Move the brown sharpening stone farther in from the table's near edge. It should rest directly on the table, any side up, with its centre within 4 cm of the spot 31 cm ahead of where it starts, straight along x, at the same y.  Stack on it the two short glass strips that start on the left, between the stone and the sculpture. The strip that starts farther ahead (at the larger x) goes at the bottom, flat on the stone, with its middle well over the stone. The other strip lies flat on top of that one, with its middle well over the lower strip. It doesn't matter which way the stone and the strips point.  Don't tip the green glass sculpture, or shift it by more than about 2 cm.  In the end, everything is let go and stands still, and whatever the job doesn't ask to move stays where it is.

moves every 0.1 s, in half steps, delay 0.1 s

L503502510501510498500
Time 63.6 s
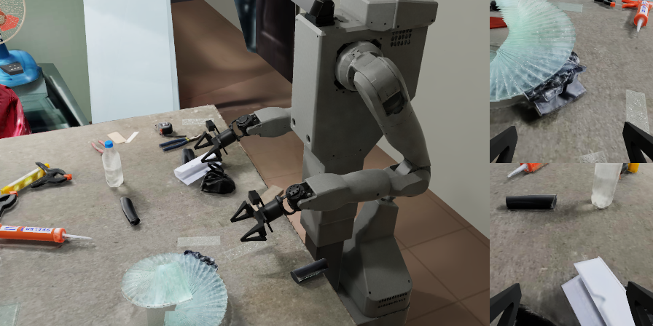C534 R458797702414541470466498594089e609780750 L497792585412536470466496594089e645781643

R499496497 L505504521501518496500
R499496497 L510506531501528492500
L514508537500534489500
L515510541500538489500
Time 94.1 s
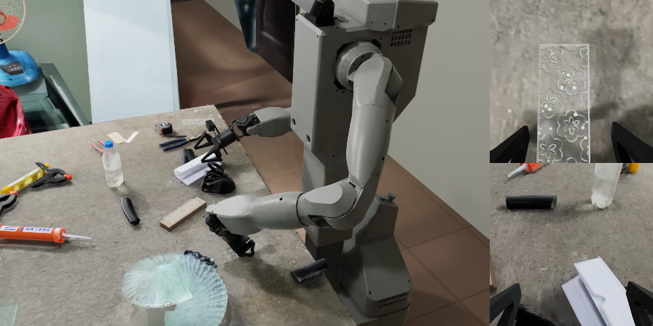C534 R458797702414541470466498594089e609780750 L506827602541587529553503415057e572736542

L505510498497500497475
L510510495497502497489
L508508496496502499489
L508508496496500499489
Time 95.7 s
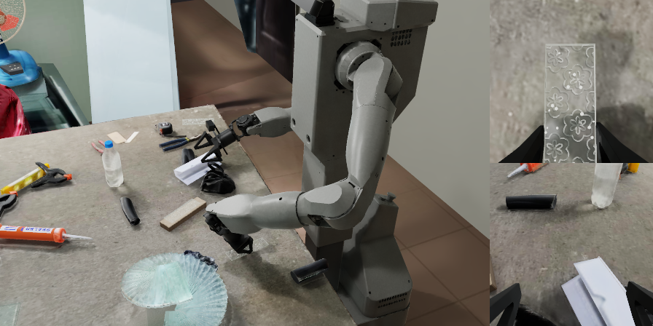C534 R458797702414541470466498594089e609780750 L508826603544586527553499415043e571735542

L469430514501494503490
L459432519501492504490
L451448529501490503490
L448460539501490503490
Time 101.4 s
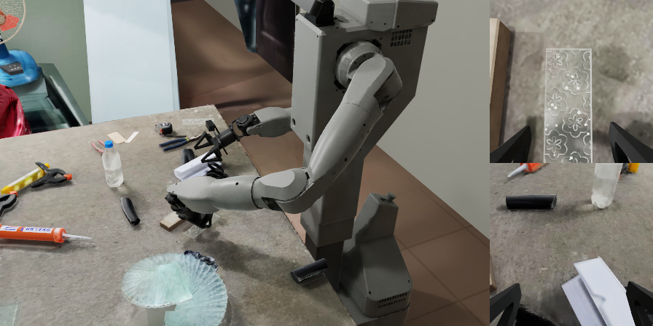C534 R458797702414541470466498594089e609780750 L468825633530586541581500441066e542741564

L501512503
L499510504
L500508506
L499508508
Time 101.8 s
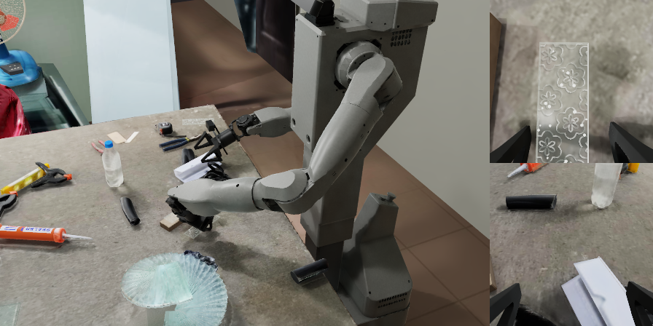C534 R458797702414541470466498594089e609780750 L468827632530586541581500441066e542742564

L499510508e503514510
L499514508e504516512
L503516510
L504514508
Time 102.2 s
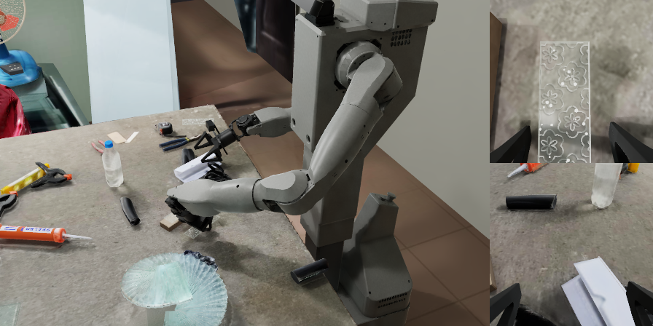C534 R458797702414541470466498594089e609780750 L467827632530586541580501440066e542743565

L504514508499500502465
L504514508499500502465
L508512503497502497478
L510512502497502497489
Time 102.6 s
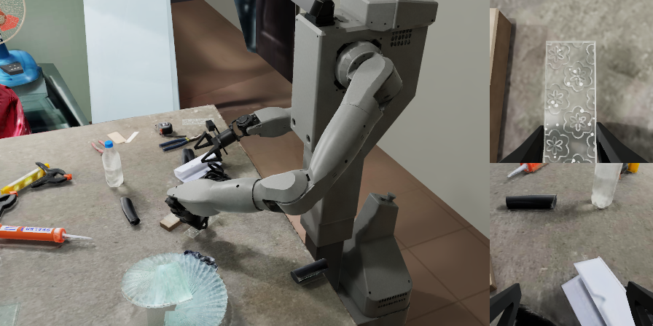C534 R458797702414541470466498594089e609780750 L466827633528586542581503441043e542743565

L510512502497500497489
L510512502498500499489
L510512502
L511512500
L510512502
L510512502
L510512502
L512512502
L512512502
L510512502
L510498502
L510484502
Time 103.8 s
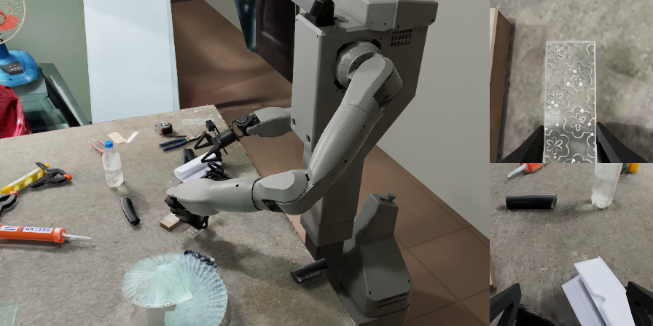C534 R458797702414541470466498594089e609780750 L466827633528586542581502441043e542743565

L506464502
L497444503
L479434505
L462426510501500503490
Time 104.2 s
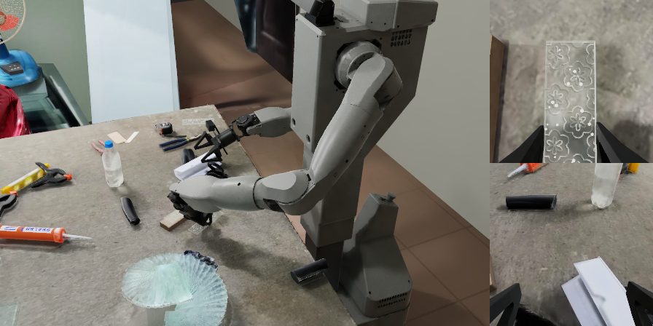C534 R458797702414541470466498594089e609780750 L469822634531586540580499440043e542741564

L449442524
L443460535501504503490
L440478549503506503490
L446484549503506503490
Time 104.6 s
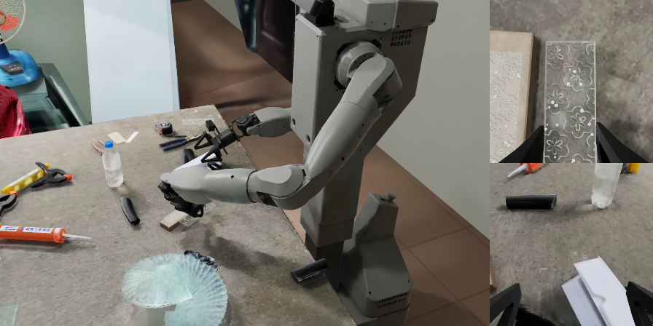C534 R458797702414541470466498594089e609780750 L460815637531587539579499439043e537739567

L459488536
L465488526
L467488520
L470488517
